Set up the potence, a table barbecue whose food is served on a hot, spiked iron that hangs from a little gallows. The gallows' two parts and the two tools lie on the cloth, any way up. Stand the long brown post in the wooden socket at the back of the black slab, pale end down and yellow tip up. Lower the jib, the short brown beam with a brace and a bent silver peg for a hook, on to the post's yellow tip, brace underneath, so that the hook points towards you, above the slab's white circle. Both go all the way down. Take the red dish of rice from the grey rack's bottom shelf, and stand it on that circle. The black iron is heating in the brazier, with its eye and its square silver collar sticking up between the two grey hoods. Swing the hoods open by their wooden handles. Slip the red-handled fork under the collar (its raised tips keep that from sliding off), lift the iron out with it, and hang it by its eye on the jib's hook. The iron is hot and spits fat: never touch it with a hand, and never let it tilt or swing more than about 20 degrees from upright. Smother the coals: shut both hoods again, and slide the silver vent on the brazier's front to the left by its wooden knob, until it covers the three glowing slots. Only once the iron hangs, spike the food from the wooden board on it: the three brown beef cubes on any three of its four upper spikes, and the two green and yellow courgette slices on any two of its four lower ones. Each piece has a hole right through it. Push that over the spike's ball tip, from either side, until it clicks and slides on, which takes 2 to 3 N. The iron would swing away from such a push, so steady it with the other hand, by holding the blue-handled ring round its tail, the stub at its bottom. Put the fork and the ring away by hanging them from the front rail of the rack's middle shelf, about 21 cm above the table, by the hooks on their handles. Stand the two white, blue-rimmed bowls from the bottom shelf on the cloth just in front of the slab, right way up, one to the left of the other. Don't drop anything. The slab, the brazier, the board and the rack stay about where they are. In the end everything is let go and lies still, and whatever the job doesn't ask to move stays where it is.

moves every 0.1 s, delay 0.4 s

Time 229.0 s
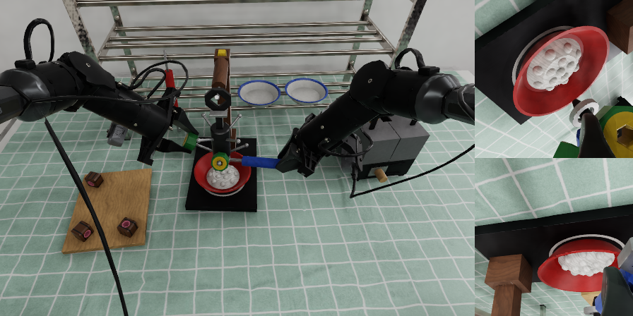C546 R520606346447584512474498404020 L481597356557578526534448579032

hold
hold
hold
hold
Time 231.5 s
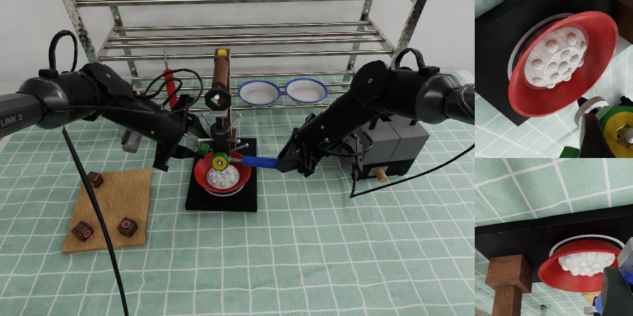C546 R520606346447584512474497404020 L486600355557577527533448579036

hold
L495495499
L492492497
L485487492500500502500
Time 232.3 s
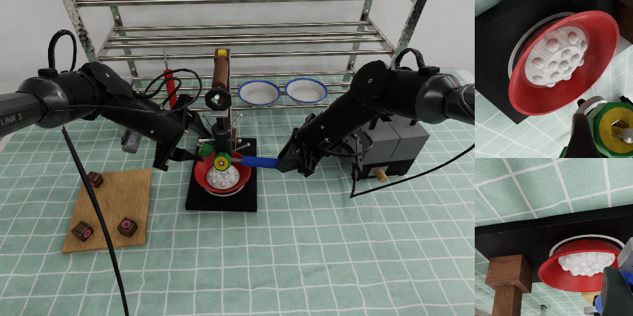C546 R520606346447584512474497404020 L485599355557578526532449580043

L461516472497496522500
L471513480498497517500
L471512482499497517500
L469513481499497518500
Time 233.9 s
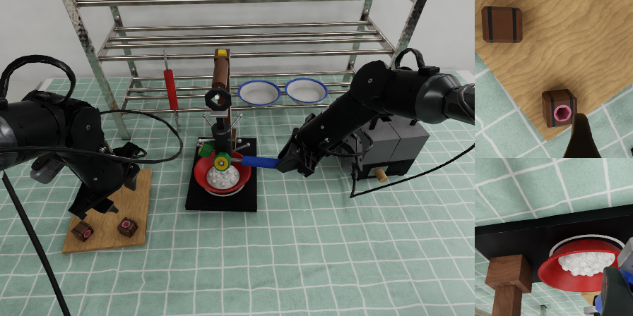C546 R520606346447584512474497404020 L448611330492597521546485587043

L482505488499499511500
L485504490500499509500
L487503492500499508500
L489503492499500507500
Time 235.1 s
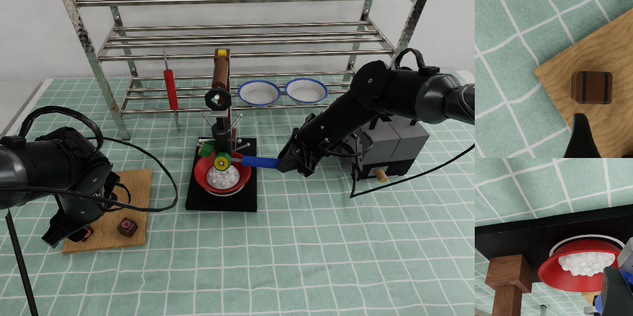C546 R520606346447584512474497404020 L434617322465592519545498589043

L497500496
L497500496
L497500497
L498500498
hold
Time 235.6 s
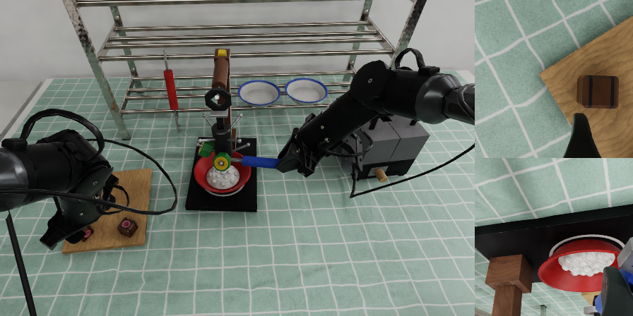C546 R520606346447584512474497404020 L434617322464591519545499589043

hold
hold
hold
L498504501
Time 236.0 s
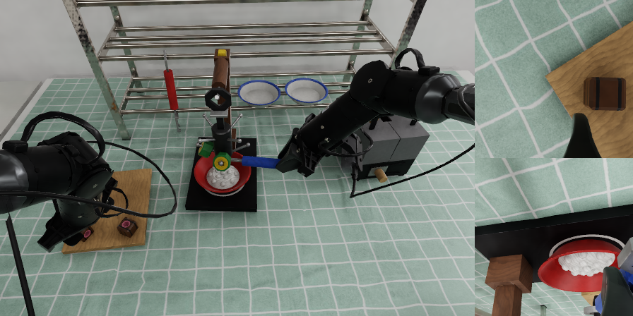C546 R520606346447584512474497404020 L433618321463591518545501589043

L496508503
L494516505
L492523508
L492525508
L493523507
L495517505
L496512504
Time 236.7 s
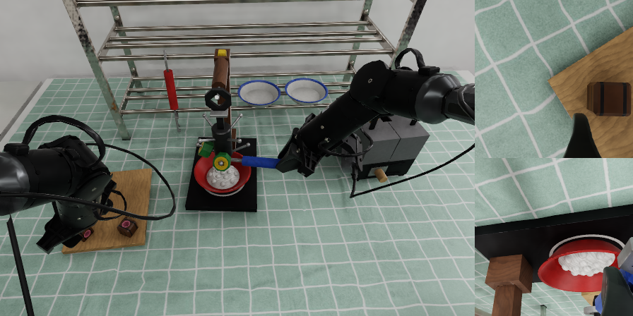C546 R520606346447584512474497404020 L431621321462591518545501589043

L498508503
L499506502
L500504502
L500504501
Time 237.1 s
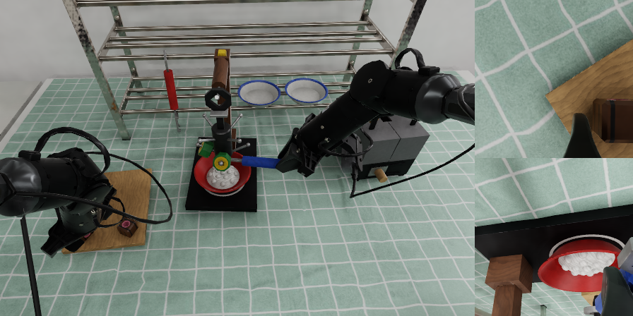C546 R520606346447584512474497404020 L429626323462591519545501589043

L500504501500499499494
L500503501500499499494
L500502501500500499488
L500501501500500500488
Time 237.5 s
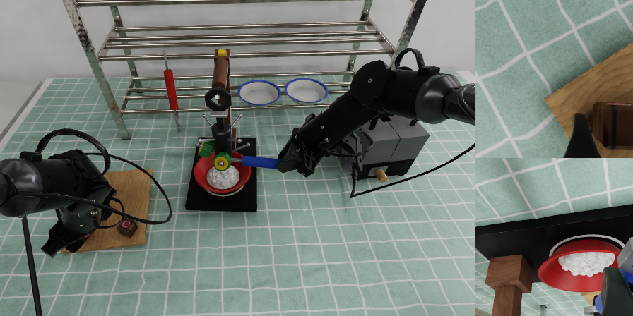C546 R520606346447584512474497404020 L429627323462591519545501589043

L500500500500500500488
L500500500500500500488
L500500500500500500494
L500500500500500500494
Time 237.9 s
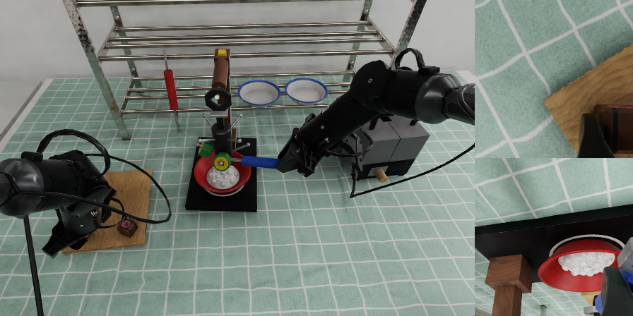C546 R520606346447584512474497404020 L429627324463591519545500589027

L500496500500500500494
L500491500500500500504
L506484498501500497500
L512477497502500494500
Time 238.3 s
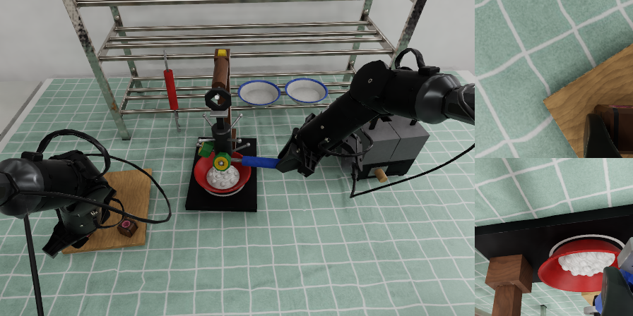C546 R520606346447584512474497404020 L429627324463591519545500589027

L526475496505501488500
L536477495507503484500
L530485497505503487500
L532487496506503485500
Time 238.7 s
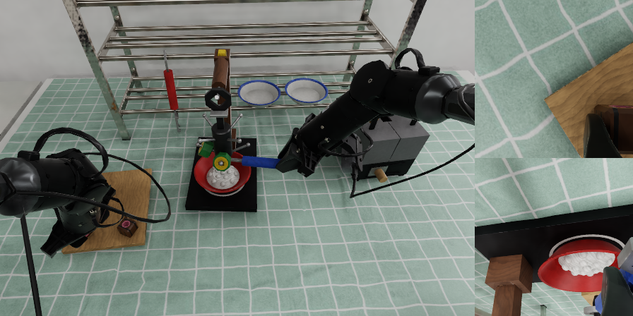C546 R520606346447584512474497404020 L430624323465592519545499589027

L537486495507503483500
L532487495507503486500
L534485495508503484500
L537482495509504483500
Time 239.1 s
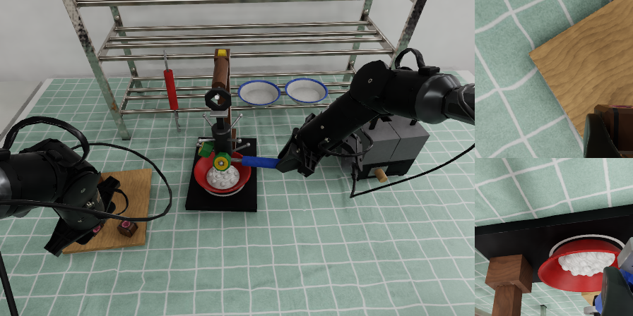C546 R520606346447584512474497404020 L439619321478594524545488588027

L531484496508504485500
L534480497509504484500
L538477496510504482500
L544472497512504479500
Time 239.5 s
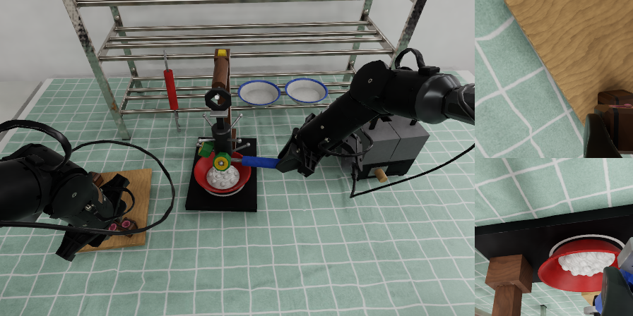C546 R520606346447584512474497404020 L449614319494595532544474586027

L546469498513504477500
L545466500513504477500
L545464502514503477500
L545462507514502477500
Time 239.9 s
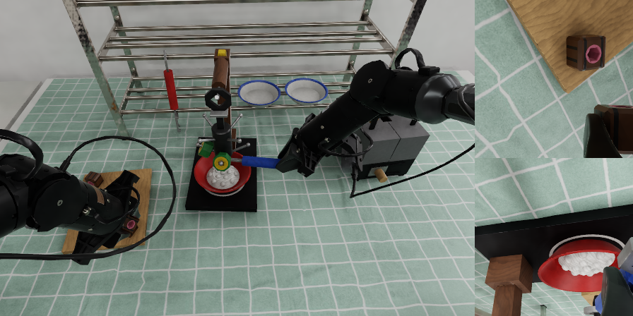C546 R520606346447584512474497404020 L460608318513590541541458581027

L544461511514501477500
L545461517514498477500
L545460523515496477500
L543465528513494480500
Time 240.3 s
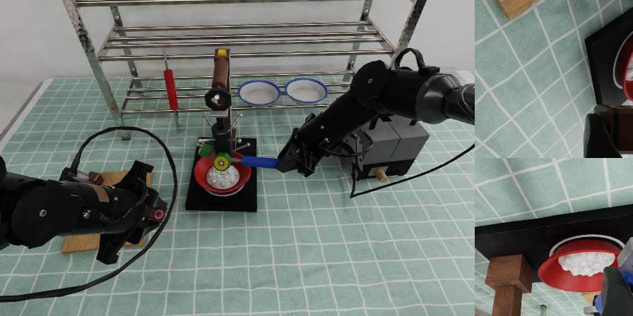C546 R520606346447584512474497404020 L474598318535579551531439573027

L540470530512493482500
L536475528510493484500
L534480527509492485500
L532483526508492486500
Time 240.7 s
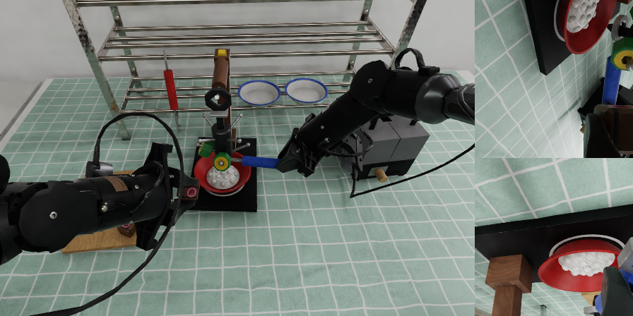C546 R520606346447584512474497404020 L488588323550562561513425565027

L529486523507492488500
L524486520506493490500
L516487514505495493500
L511490513505495494500
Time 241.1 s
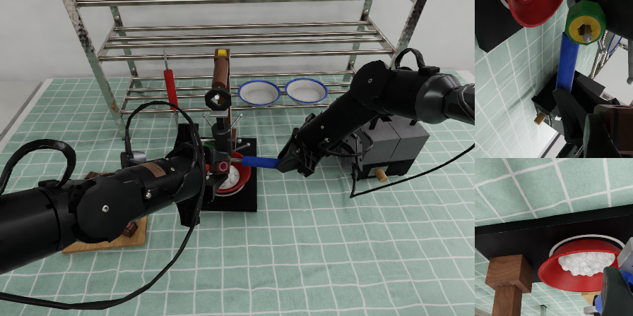C546 R520606346447584512474497404020 L499584332553549570498419559027

L509493512505495495500
L508494512504495495500
L508494511504496496500
L507493510504496496500
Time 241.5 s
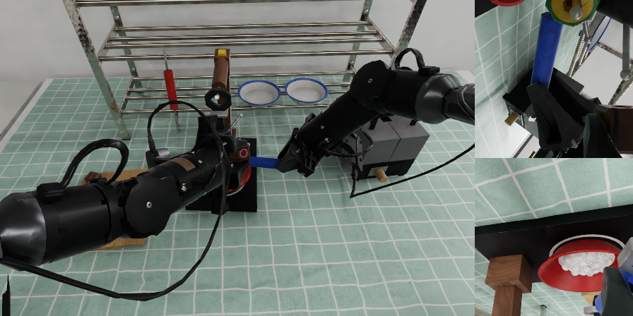C546 R520606346447584512474497404020 L505583336551543574488418555027

L506492508503496496500
L503493508503497496500
L500494509503498497500
L499494507503498498500
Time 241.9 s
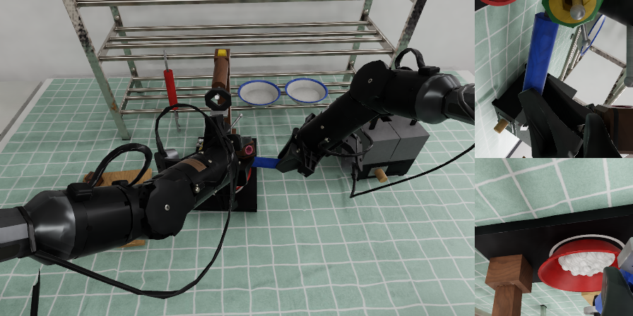C546 R520606346447584512474497404020 L507584339549540577485416553027

L500493505503499499500
L500492504503499499500
L500492504
L500492504
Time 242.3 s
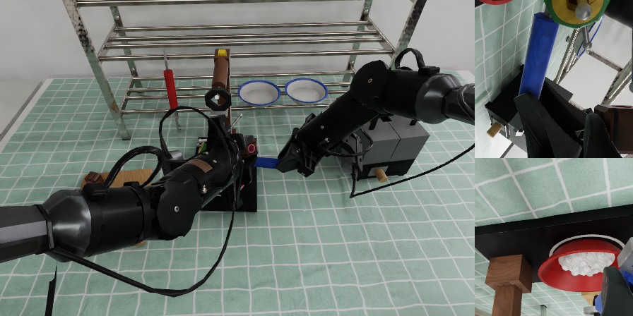C546 R520606346447584512474497404020 L507585341548539579481417552027

L500491504
L500492503
L500494502
L500497501
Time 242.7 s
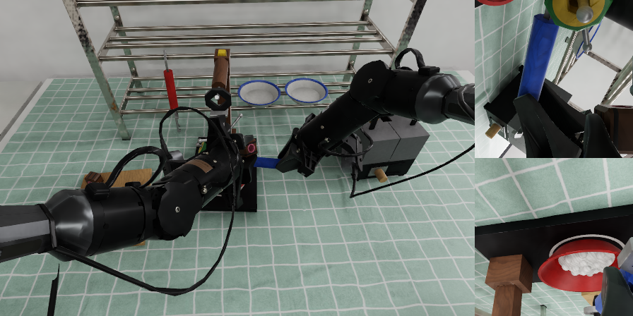C546 R520606346447584512474497404020 L507585341548538579481417552027

L500498501
hold
hold
hold
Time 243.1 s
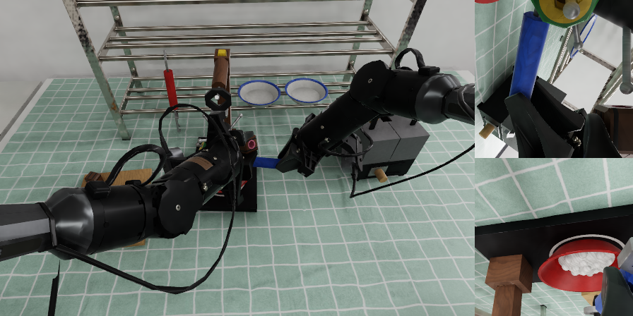C546 R520606346447584512474497404020 L507583342548536580480416550027

hold
L499500500
L499501501
L499501502499501499500
L499501502
hold
L501503499
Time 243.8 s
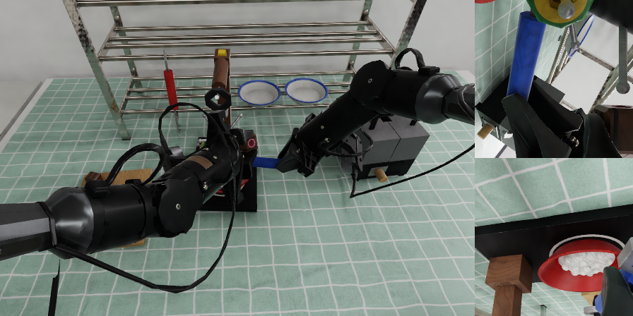C546 R520606346447584512474497404020 L507583342548536580480416550027

L501503499
L501503499
L500504500
L499503501
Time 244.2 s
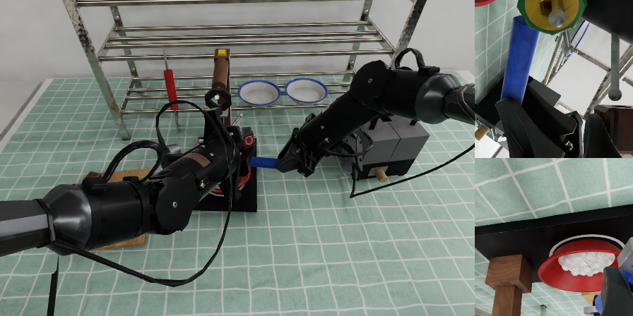C546 R520606346447584512474497404020 L506583343548535580479416550027

L498503502
L497504503
L497505503
L497506503
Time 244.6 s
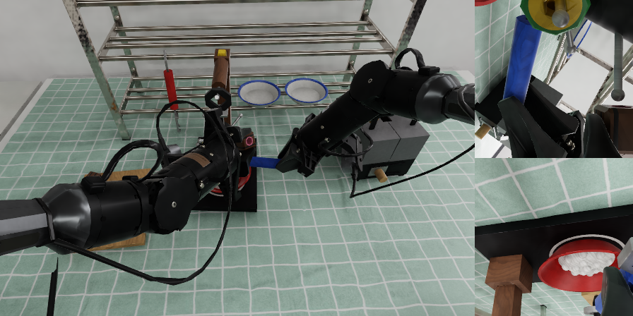C546 R520606346447584512474497404020 L506583343549536580479416550027

L497506503
L497506502
L497505502
L497505501
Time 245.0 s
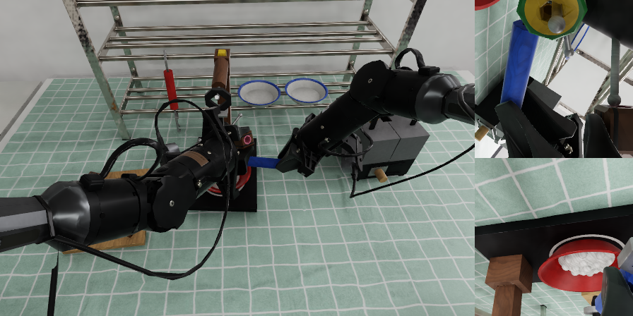C546 R520606346447584512474497404020 L506583344549535580479416550027

L497505501
L497505501
L497504501
L497504501
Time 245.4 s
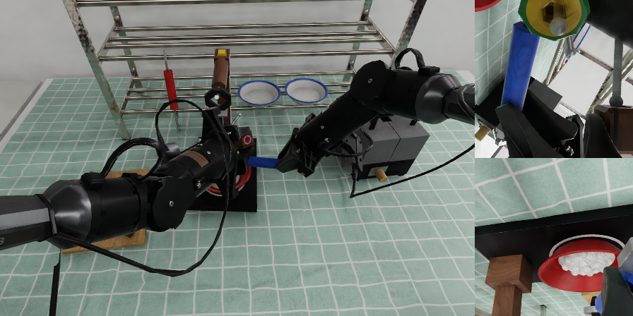C546 R520606346447584512474497404020 L506584345550535579480416550027

L497503500
L498502500
hold
L502499499
L502499499
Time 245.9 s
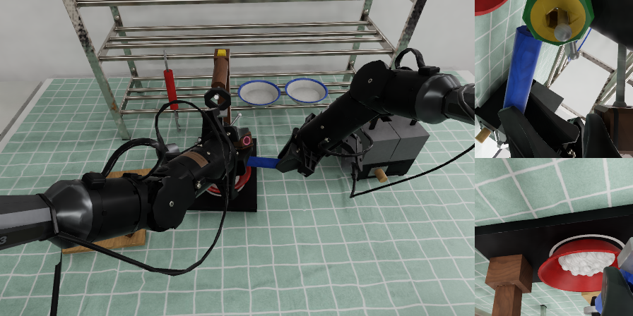C546 R520606347447584512474497404020 L505585345549536579480416551027

hold
hold
L499501501
L498502501
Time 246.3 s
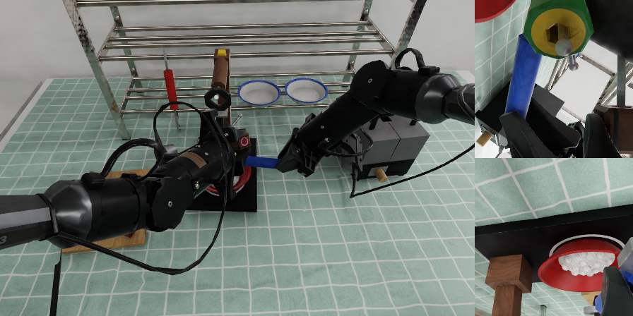C546 R520606347447584512474497404020 L505585345549536579480416551027

L497503503
L496505505
L494506507
L494506507
L493507507
L492507507
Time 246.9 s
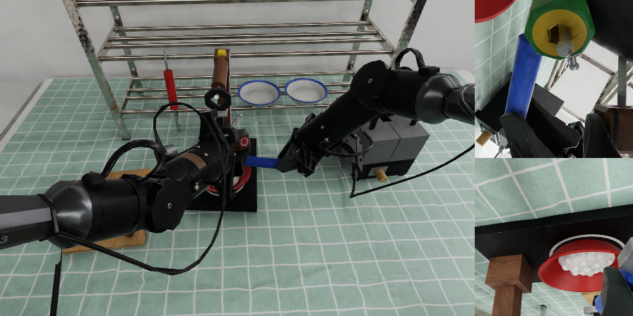C546 R520606347447584512474497404020 L504586346549536579479416551027

L492506505
L494505504
L496503502
L497503501
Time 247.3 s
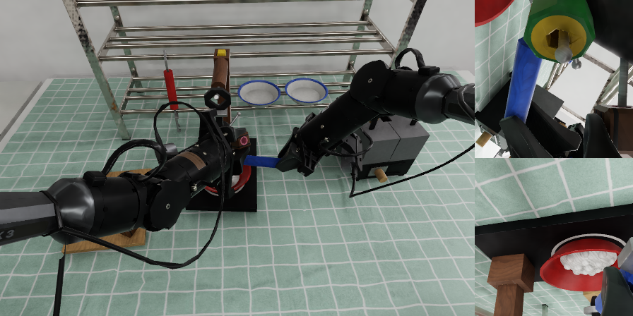C546 R520606347447584513473498404020 L504586347550535579480416550027

L497503501
L498502501
L498502501500500500514
L499501501500500500511
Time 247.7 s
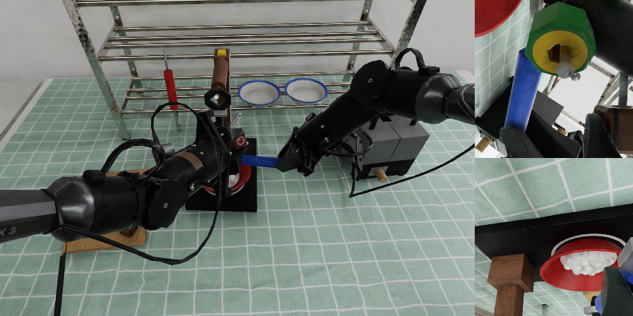C546 R520606347447584513473498404020 L503587348550536579480416551027

L500501500500500500506
L502499499
L502499499
hold
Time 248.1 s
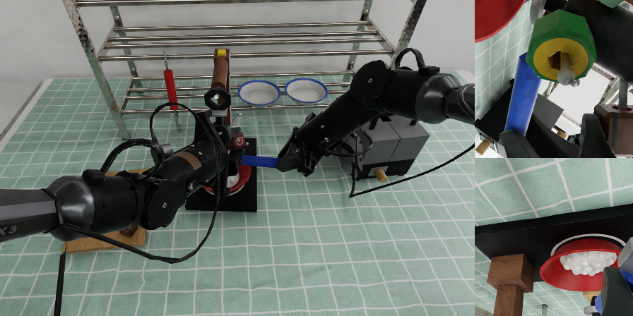C546 R520606347447584512473498404020 L502588348549536579479416551038

L499498495
L497496491
L488493484499499500504
L480488480498498499500
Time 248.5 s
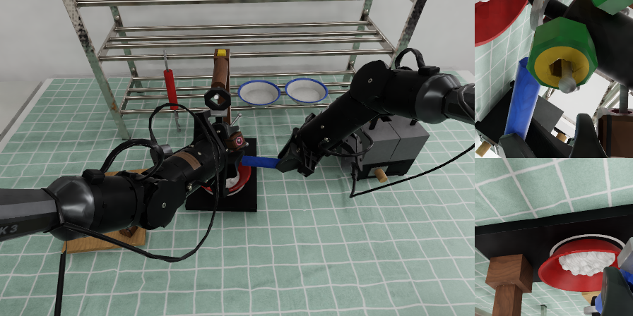C546 R520606347447584512474497404020 L502588348549536579479416551038

L469489483495494497500
L461492489491491495500
L468496495492492496500
L467498497491490494500
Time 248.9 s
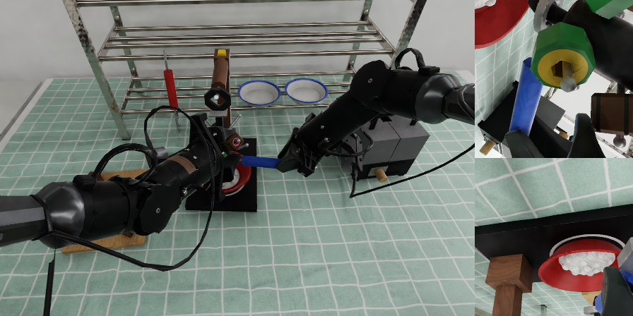C546 R520606347447584512474497404020 L499586344548536580480416551041

L463499498489488492500
L467499498489489493500
L464499496488488491500
L462500493488488490500
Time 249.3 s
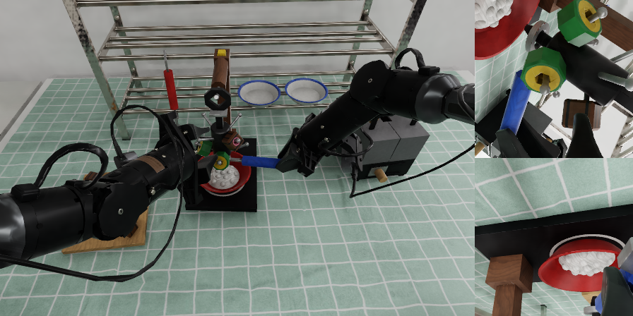C546 R520606347447584512474497404020 L488584343542540581472421554041

L470500493490491492500
L469502492489489490500
L466504492488487489500
L461507492486485488500
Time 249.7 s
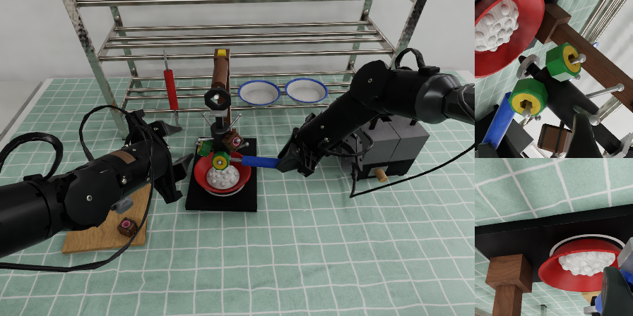C546 R520606347447584512474497404020 L475583343534546582458430558041

L460510493484484487500
L462514496483484487500
L464517499484484488500
L466518505485484488500
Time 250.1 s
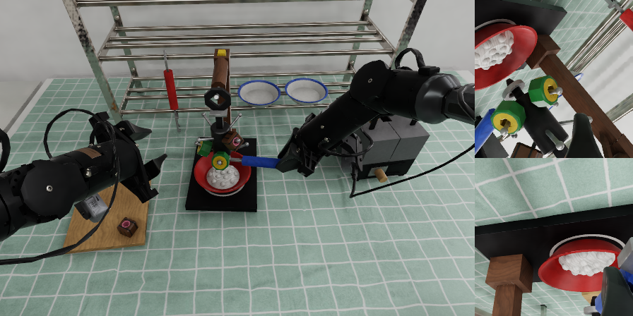C546 R520606347447584512474497404020 L463584342528553580444441558041

L467522508484484488500
L478517507488489490500
L479518508489490490500
L477521510489490490500
